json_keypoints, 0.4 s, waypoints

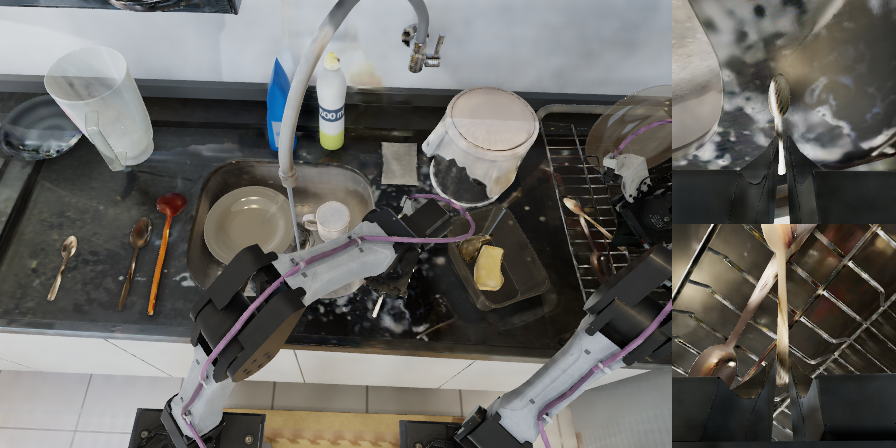R 358 -511 116, 31 26 -91, 65 -76 0, 9. L 266 -88 37, 20 -11 -97, -38 -92 3, 5. Camera -32 0 849, 48 1 -88, 4 -100 1
{"right": {"points": [321.2, -542.3, 225.6, 349.0, -499.8, 115.9, 367.9, -522.2, 115.9]}, "left": {"points": [242.2, -74.2, 153.6, 261.5, -99.3, 37.2, 271.1, -76.1, 36.5]}}

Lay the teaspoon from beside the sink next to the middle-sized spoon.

{"right": {"points": [314.3, -535.8, 258.9, 350.4, -502.6, 148.9, 363.2, -517.9, 150.3]}, "left": {"points": [240.2, -69.9, 173.5, 266.1, -96.7, 59.0, 273.6, -78.2, 58.1]}}
